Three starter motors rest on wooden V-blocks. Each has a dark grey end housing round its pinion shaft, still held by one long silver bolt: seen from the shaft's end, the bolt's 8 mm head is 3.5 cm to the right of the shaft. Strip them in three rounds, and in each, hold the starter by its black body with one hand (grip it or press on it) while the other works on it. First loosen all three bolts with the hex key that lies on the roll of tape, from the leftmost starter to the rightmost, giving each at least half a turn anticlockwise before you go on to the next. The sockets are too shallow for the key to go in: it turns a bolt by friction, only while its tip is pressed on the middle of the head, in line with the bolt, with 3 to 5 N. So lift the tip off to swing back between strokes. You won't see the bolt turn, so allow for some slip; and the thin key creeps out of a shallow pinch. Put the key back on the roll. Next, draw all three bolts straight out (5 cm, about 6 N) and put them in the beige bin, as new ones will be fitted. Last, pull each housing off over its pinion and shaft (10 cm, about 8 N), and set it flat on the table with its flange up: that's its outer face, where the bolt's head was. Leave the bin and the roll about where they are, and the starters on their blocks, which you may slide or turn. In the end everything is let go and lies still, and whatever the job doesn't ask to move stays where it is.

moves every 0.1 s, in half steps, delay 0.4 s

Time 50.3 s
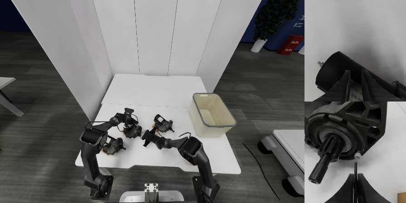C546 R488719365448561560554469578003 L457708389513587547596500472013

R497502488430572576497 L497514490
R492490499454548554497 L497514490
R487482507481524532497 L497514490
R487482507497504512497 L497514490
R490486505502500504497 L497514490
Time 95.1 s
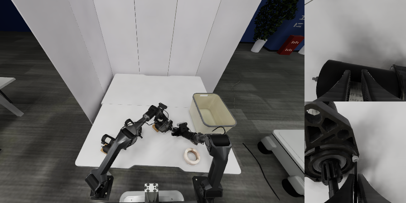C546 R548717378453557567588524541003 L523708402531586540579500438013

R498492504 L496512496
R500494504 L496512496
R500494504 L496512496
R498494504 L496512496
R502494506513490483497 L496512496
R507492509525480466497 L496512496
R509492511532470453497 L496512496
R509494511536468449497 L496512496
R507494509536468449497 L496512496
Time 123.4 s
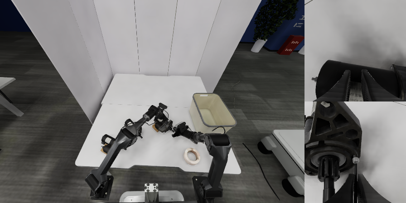C546 R549717379453559566584507553003 L523708402531586540578500438013

R508540477487502493497 L496512496
R508542479487500493497 L494512497
R508542479487500493497 L494512497
R510544477485500491497 L496512496
R510546475485500491497 L494512497
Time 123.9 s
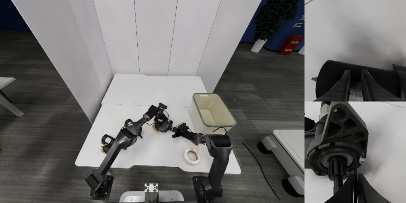C546 R548715377451556567584510553003 L523708402531586540578500438013

R510546477485500491497 L494512497
R510546477485500491497 L494512497
R510544477485500491497 L494512499
R508540479487500493497 L494512499
R505528484492500495497 L494512497
R501514492 L494512497
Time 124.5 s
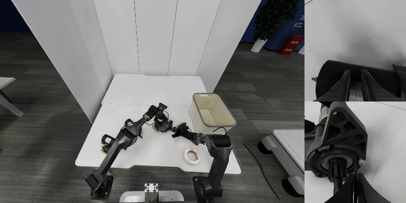C546 R548715377451556567584510553003 L523708402531586540578500438013

R500504498 L494512497
L496512496
L496512496
L494512497
R505492510501508506497 L494512497
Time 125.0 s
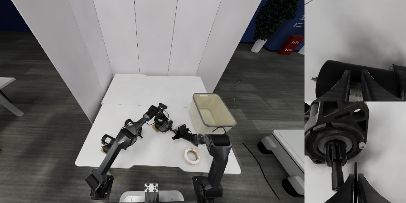C546 R549720374453561564585510552003 L523708402531586540578500438013

R510484519503516512497 L494512497
R510486519503516512497 L496512498
R505488516503512508497 L494512497
R497490506504502506497 L494510497
R492490503504496504497 L494512497
R489486507506494503497 L496512496
R491484511506494501497 L494512497
R491482515508496501497 L494510499
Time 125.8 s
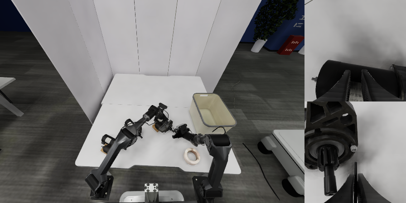C546 R551719376456559567588512547003 L523708402531586540578500438013

R493480517508496501497 L494512499
R493480517508498503497 L494512497
R493480517508498503497 L496512496
R493480517508498503497 L494512497
R493480517508498501497 L494512497
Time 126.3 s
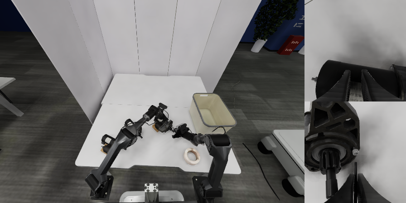C546 R550718377454558568587511549003 L523708402531586540578500438013

R495484512506498501497 L496512496
R495486510504498502497 L496512496
R495488508 L494512497
R495488508 L496512496
R495488508 L494512497
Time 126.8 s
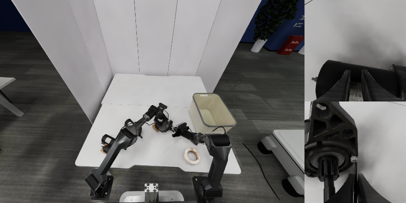C546 R550716379454556569586510549003 L523708402531586540578500438013

R495488508 L494512499
R495488508 L494512497
R495488506 L496510496
R499488508515490487497 L494512497
R501488512524480472497 L494512499
R503488512533472461497 L494512499
R503488512534470457497 L494510497
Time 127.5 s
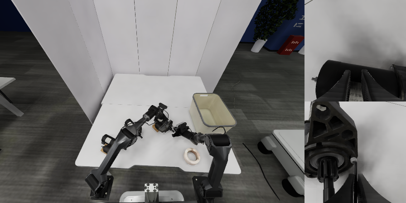C546 R550716379454557568586510549003 L523708402531586540578500438013

R501488512534470457497 L496510496
R501488512532470457497 L494512497
R501488512532470457497 L494512497
R501488512532470457497 L494512499
R501488512532470455497 L494512497
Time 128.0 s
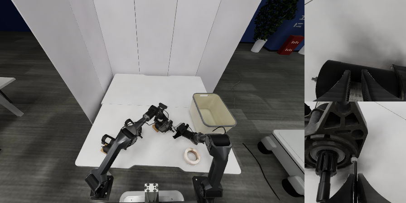C546 R551716380456557569575481564003 L523708402531586540578500438013

R501488512532470455497 L494512497
R499488510524480470497 L496512496
R495490506513488487497 L494512497
R494490504506496498497 L494512497
R494490504 L494512499
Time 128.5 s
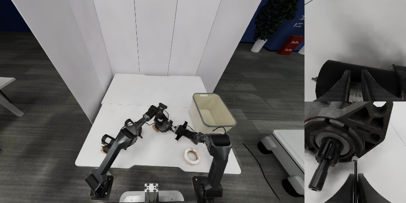C546 R552716381458557571548448571003 L523708402531586540578500438013

R494490504 L494512499
R494490504 L496512496
R494492504 L496512496
R494492504 L494512497
R494492502 L494510499
R494492502 L494510499
R494494502 L494512497
R494494502 L496512496
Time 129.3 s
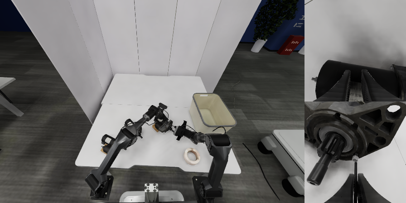C546 R552716381458557571541442570003 L523708402531586540578500438013

R494494502 L494512497
R498514478494502502497 L496512496
R502536454484506503497 L494512497
R502542450468520525497 L494510497
R506544451451536542497 L496512496
R513536465443552559497 L494512499
R511532469441556563497 L494512497
R510522475444558569497 L496512496
R506512481446558575497 L496512496
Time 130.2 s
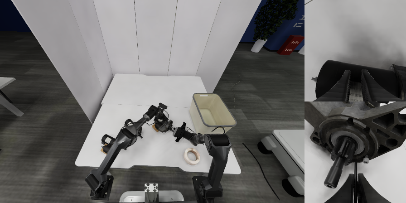C546 R549718377456558569552454572003 L523708402531586540578500438013

R507504493464540551497 L494510499
R508496505484520525497 L494512497
R511498507496506504497 L496512496
R509498507 L496512496
R508500505498500498497 L494512497
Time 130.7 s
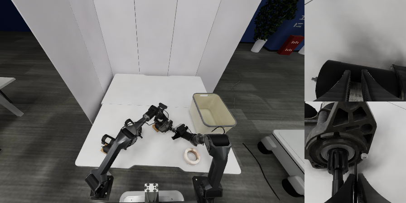C546 R548717377452556568585509552003 L523708402531586540578500438013

R509498507500500500497 L494512497
R509496507 L494512499
R509496507 L494512499
R511498507 L494512497
R512502503 L494510497
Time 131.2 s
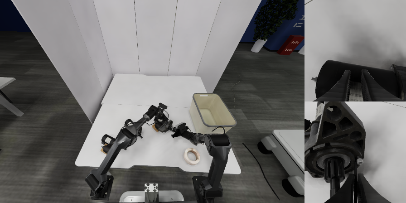C546 R548716378452556568585509553003 L523708402531586540578500438013

R512502503 L496512496
R512502503 L494512499
R512502503 L494512497
R512502503 L494512497
R512502501 L494512497
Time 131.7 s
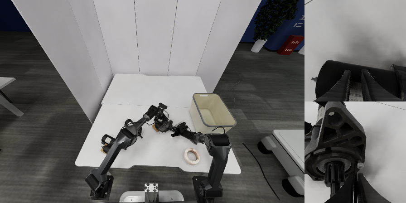C546 R547715379451555568584510553003 L523708402531586540578500438013

R510502501 L494512499
R508502501 L494512497
R508502501 L494510497
R506502499 L494512497
R506502499 L494512499
R506502499 L494512499
R506502499 L494512497
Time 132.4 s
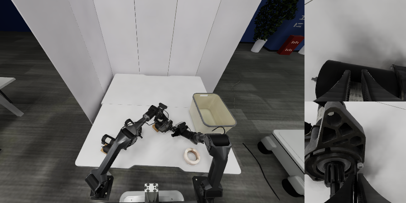C546 R547715379451555568584510553003 L523708402531586540578500438013

R506500499 L494512497
R504500500 L494512497
R504500500 L496510498
R504500500 L494512499
R504500500 L494512497
R504502500 L494512497
L494512497
L494512499
L494512497
R513500485 L494512497
R521498468 L494512499
R527502458495506492497 L494512499
R518510450491504487497 L494512497
R502514458491500487497 L494510499
R486522473491496491497 L494512499
R475526486492492495497 L494512499
R471526488492492495497 L494510497
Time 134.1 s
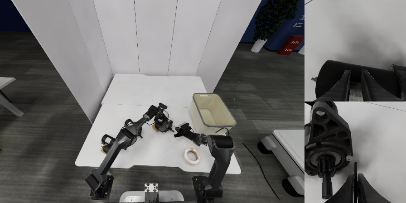C546 R554713376456555571588510547003 L523708402531586540578500438013

R469526493492490497497 L494512497
R467528495492490499497 L494512497
R467528495494490499497 L494512497
R465528493494488499497 L494512497
R463528493494486501497 L494512497
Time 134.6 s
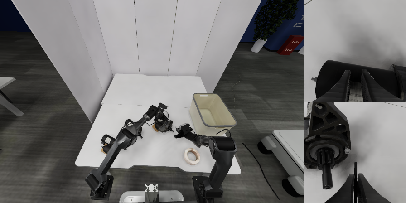C546 R554714375458558570588509546003 L523708402531586540578500438013

R465524495494488501497 L494512497
R467520491496488500497 L494512499
R469518487496488498497 L494512499
R469518485496488498497 L494512497
R471518484496490498497 L494510497
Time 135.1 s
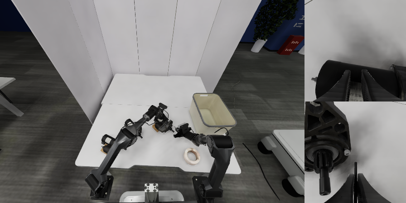C546 R553716377457558569588510546003 L523708402531586540578500438013

R471518484496490498497 L494512499
R477514488498490498497 L494512499
R487508491498494498497 L494512497
R494504495 L494512497
R498502496 L494512499
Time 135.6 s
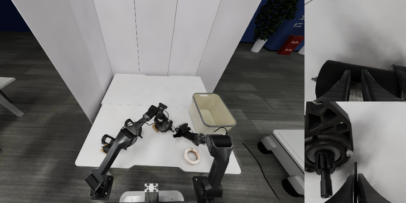C546 R551717377456558568587511547003 L523708402531586540578500438013

L494512499
L494512497
L494512499
R513514493494508499497 L494512499
R523526486488514495497 L494510497
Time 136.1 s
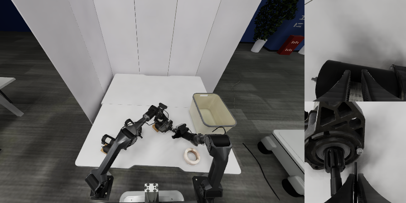C546 R549718376454559566586511550003 L523708402531586540578500438013

R523522488490512495497 L494512497
R515514493494508497497 L494512499
R502498498502500500497 L494512499
R490488503506496503497 L494512499
R489478515510494503497 L494512497
R490470527514494503497 L494512497
R494472529512496501497 L494512497
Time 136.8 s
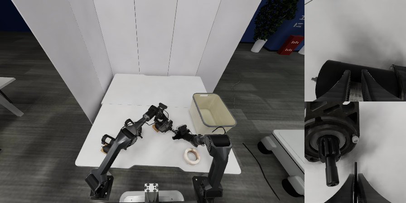C546 R551721374457563565588512546003 L523708402531586540578500438013

R496476526510496501497 L494512497
R498482520508498499497 L494512499
R498484518508498499497 L494512499
R499486516506500499497 L494512497
R499486514 L494512497
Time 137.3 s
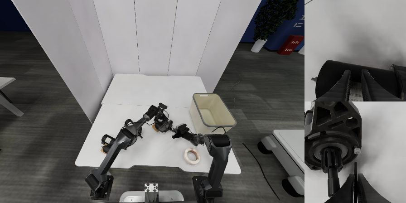C546 R549718377455558567586510549003 L523708402531586540578500438013

R501488512 L494512497
R501492510502502502497 L494512497
R501492508 L494512499
R501492508 L494512499
R501492508 L494510497
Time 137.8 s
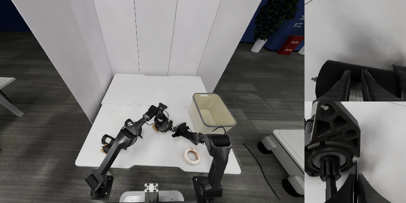C546 R549716379454557568586509550003 L523708402531586540578500438013

R501492508 L494512497
R501492508 L494512497
R501492506 L494512499
R499492506 L494512499
R499492506 L494510499
R498494504 L494512497
R502492506513490487497 L494512497
R505492510522482472497 L494512497
R507494509529474461497 L494512497
R505492510532470457497 L494512499
R505492510532470455497 L494510499
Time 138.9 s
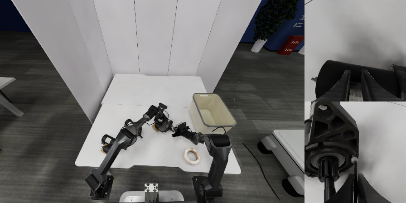C546 R549716379455558568586508550003 L523708402531586540578500438013

R505494508532470455497 L494512497
R505492508532470455497 L494512497
R503492508532468455497 L494512499
R503494508530468455497 L494512499
R503494508530468453497 L494512497
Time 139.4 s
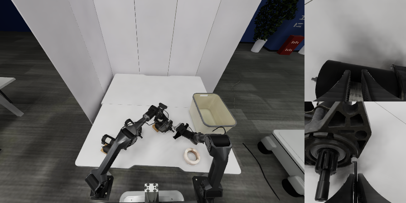C546 R551716380457557570571474565003 L523708402531586540578500438013

R498496504522478470497 L494510497
R496498500511486485497 L494512499
R497506492502494496497 L494512497
R499512488 L494512497
R501514488 L494512499
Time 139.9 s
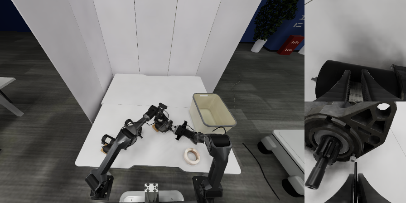C546 R552714382459555573543442569003 L523708402531586540578500438013

R501514486496498496497 L494512499
R501516486496498496497 L494512497
R501514488 L494512497
R501512488 L494512497
R501510492 L494512499
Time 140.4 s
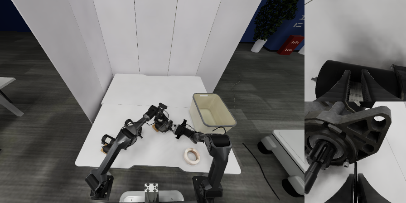C546 R551713383458553573542440568003 L523708402531586540578500438013

R501508494 L494512499
R502504498 L494512497
R502504498 L494510497
L494512497
L494512499
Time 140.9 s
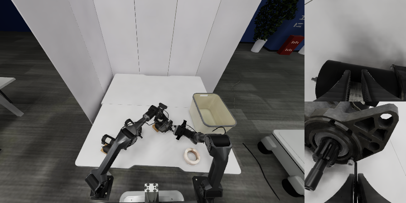C546 R551714382458555573541440569003 L523708402531586540578500438013

L494512499
R515498489 L494510497
R528494478 L494510497
R526496470493506509497 L494512499
R518492474488514519497 L494512499
R505486486483524532497 L494512497
R501484490481528536497 L494510497
R499488490479530538497 L494512499
R499492490477530538497 L494512497
